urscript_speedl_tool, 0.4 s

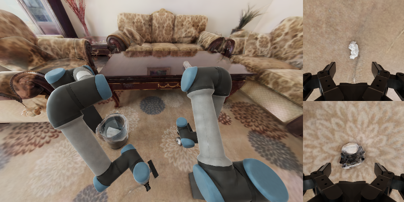R 298 831 363, 26 97 4, 14 0 -99, 85. L -39 811 64, 0 100 0, 50 0 -86, 70. Camera 957, 1 70 71, 100 -1 0

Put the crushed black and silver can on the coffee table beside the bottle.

speedl(in_tool([0.004, -0.001, 0.124, -0.01, 0.00, 0.01]), a=5) # right
rq_move(0) # right
speedl(in_tool([0.003, 0.002, 0.107, 0.00, 0.00, -0.04]), a=5) # left
rq_move(45) # left
